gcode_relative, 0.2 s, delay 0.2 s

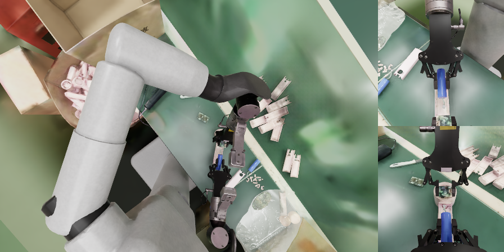R 255 4 85, 61 59 -53, 69 -72 0, 18. L 312 61 86, -45 -42 -79, -69 72 1, 27. Camera 267 239 762, -3 -6 -100, 80 -60 1

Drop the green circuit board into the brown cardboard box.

T1 G91 G1 X0.0 Y0.0 Z0.0 A0.0 B0.0 C0.0 S0.0
T2 G91 G1 X0.6 Y0.2 Z-0.7 A0.0 B0.0 C0.0 S0.0
